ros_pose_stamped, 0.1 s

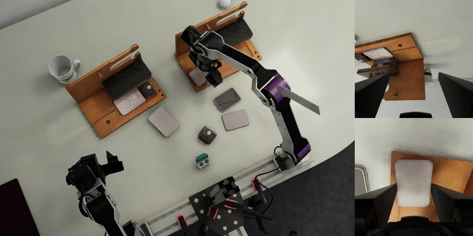R 409 -167 42, 2 0 -100, 99 17 2, 59. L 266 287 173, 70 -13 -71, 19 98 0, 74. Camera -22 148 1407, 23 -11 -97, -44 -90 0
right_pose: {position: {x: 0.4093, y: -0.1669, z: 0.0417}, orientation: {x: 0.644, y: 0.765, z: 0.007, w: 0.006}}
right_gripper: {position: 0.0590}
left_pose: {position: {x: 0.2665, y: 0.2873, z: 0.1729}, orientation: {x: 0.086, y: 0.920, z: -0.036, w: 0.382}}
left_gripper: {position: 0.0740}

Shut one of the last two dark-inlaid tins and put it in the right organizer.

right_pose: {position: {x: 0.4084, y: -0.1687, z: 0.0347}, orientation: {x: 0.641, y: 0.767, z: 0.003, w: 0.004}}
right_gripper: {position: 0.0700}
left_pose: {position: {x: 0.2667, y: 0.2872, z: 0.1731}, orientation: {x: 0.086, y: 0.919, z: -0.036, w: 0.382}}
left_gripper: {position: 0.0752}
